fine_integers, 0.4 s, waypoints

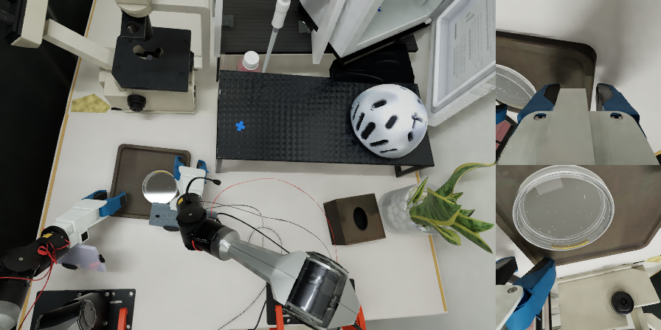R 364 46 23, 61 9 -79, 12 97 20, 43. L 276 242 21, 49 -31 -81, 13 95 -29, 39. Camera 152 -5 854, 24 -13 -96, -3 -99 13
36422,4598,2327,2378,24784,2002,4256,27579,24247,2070,674,25731,-4257,3915

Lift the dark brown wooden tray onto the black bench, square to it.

36040,4913,1108,2196,24901,2065,4254,27231,24137,210,668,25867,-4194,3951
